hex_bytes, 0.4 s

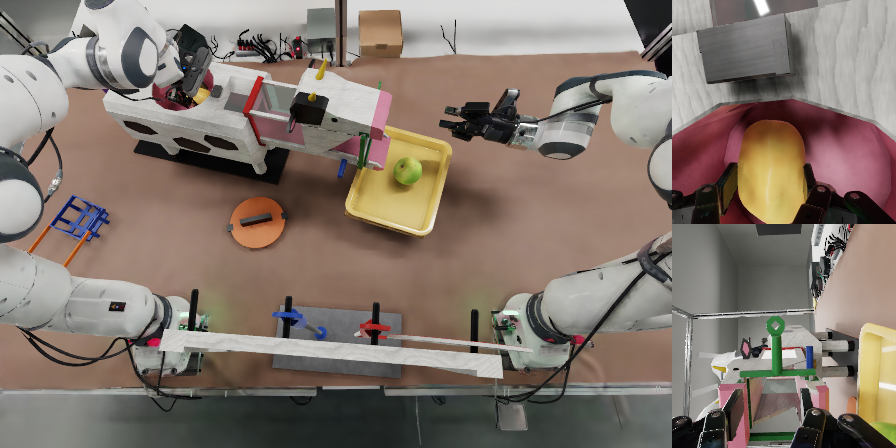R 286 766 595, -97 0 25, 0 100 -1, 47. L -411 768 683, 7 98 19, -34 20 -92, 53. Camera 1040, -2 94 35, 100 2 0

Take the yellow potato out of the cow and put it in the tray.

8008008008008008007257FD7C06F6808801801D99
